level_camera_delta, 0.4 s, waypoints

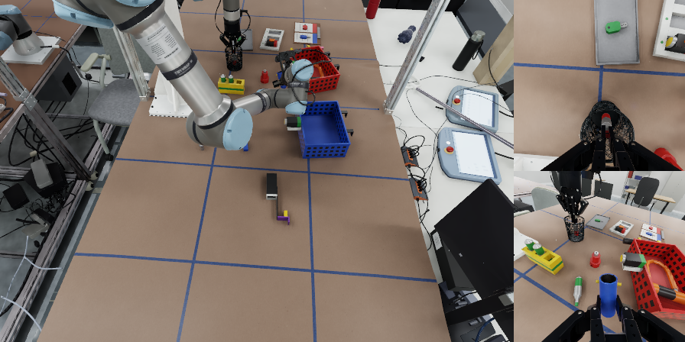R 130 901 1136, -14 72 68, 92 -15 36, 29. L -109 918 1401, 0 100 0, 100 0 -2, 9. Camera 1014, 1 82 58, 100 -1 0

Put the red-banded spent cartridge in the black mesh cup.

R500500500500500500471 L500503500500500500491
